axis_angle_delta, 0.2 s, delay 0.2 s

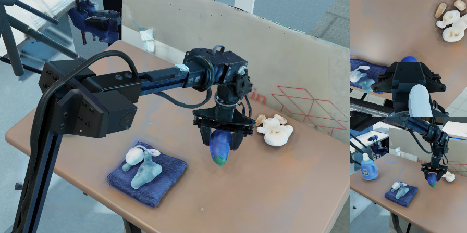R 370 -83 57, -3 0 -100, 38 -92 -1, 35. Camera -102 -314 655, 57 39 -72, 57 -82 0

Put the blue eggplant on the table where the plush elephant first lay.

position: 0.1 0.2 0.5; rotation: -0.26 -0.90 0.34 2.0; gripper: 2.7
